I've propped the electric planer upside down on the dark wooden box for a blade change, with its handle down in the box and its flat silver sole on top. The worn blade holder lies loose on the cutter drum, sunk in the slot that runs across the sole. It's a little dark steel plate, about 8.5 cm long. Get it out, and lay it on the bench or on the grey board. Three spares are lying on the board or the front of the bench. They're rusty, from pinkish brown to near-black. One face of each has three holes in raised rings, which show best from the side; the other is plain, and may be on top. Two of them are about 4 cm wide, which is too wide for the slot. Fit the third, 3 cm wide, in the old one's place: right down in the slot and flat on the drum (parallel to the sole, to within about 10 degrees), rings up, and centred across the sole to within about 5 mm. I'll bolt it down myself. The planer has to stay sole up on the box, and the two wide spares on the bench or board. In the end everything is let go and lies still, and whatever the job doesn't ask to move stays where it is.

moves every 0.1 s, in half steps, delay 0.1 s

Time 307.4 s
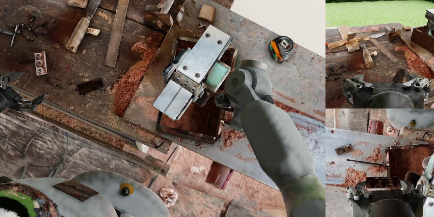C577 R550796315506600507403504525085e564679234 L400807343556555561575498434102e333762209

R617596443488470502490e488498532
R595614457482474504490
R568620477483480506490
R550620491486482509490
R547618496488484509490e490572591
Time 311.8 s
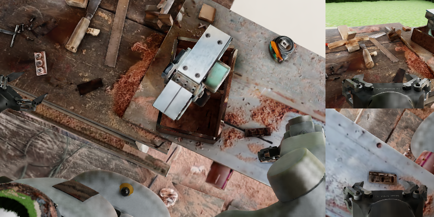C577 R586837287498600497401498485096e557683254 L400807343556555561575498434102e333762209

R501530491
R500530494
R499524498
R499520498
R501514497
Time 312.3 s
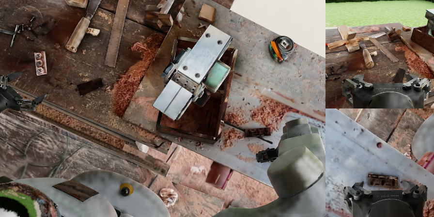C577 R586842286498600497401498484096e558687255 L400807343556555561575498434102e333762209

R501510497
R500506500500500500470
R500506500500500500470
R501504497500500500478
R501504497500500500487
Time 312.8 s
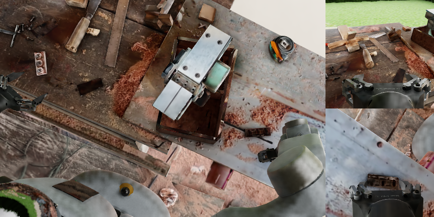C577 R586844286498600497401498484079e559688256 L400807343556555561575498434102e333762209

R501504497500500500487
R501504496500502500487
R499504496
R499504496
R501504496
R501504496
R499504496
R499504496
R501504496
R501504496
R499504496
R499496496
R501488496
R497460499
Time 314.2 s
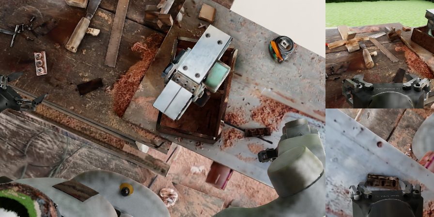C577 R586844286498600497401498484079e558687255 L400807343556555561575498434102e333762209

R497436503499502498490
R478408521506510494490
R456392531512516491490
R443384536512516491490
R440384534512518491490
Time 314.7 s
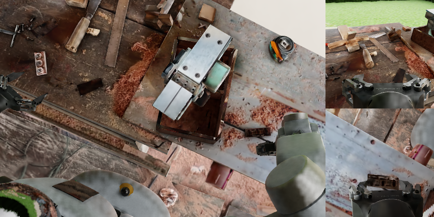C577 R580824290503600502400503494079e552672249 L400807343556555561575498434102e333762209

R435388543512518491490
R430394547510518492490
R420408555506518494490
R413418559505518496490
R405434566501518497490
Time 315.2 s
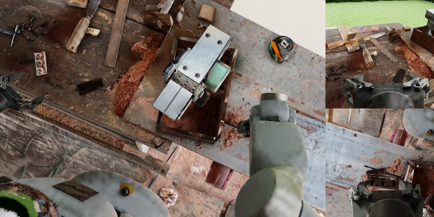C577 R562798302510599508401509514079e537653243 L400807343556555561575498434102e333762209

R404446569497520499490
R399464575496518501490e454496542
R401474578494516502490e473510544
R393486579494518506490
R394490583494518506490
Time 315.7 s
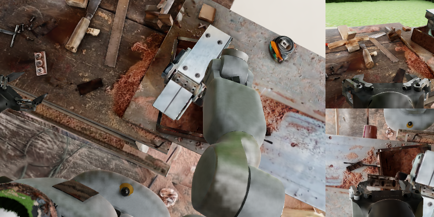C577 R536788319508600503406507534079e523650253 L400807343556555561575498434102e333762209

R401494578493516505490e469530562
R405496577495516504490e518546551
R425520557498510507490
R454540538
R483530512e523530522
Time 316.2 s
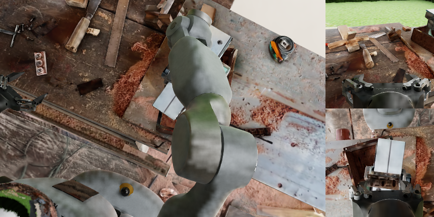C577 R514790336504600497411505546079e517658268 L400807343556555561575498434102e333762209

R492508503e521514505
R499498503
hold
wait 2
R500506500
R500514500499498498490
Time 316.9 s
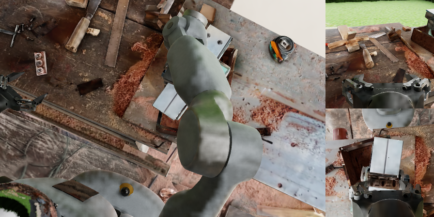C577 R512793337504600497411505546079e520662270 L400807343556555561575498434102e333762209

R499520498e542528504
R499520498e556534501
R496516499
R496512499
R498510501e540528498
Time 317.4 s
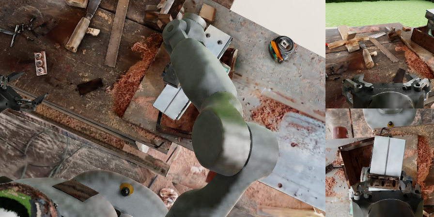C577 R513797337505600497411506545079e527666271 L400807343556555561575498434102e333762209

R498508501e552536496
R494506500
R496504501
Re523518498
Re522516496
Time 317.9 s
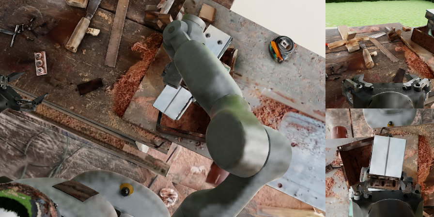C577 R513798337505600497411506545079e533671270 L400807343556555561575498434102e333762209

R496500499
hold
hold
hold
hold
R500500500500500500514
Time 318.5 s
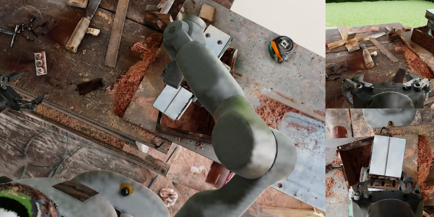C577 R513798337504600497411505545079e536673270 L400807343556555561575498434102e333762209

R500498500500500500511
R500492500500500500509e530522494
R500484500e538526488
R492470501
R492452501
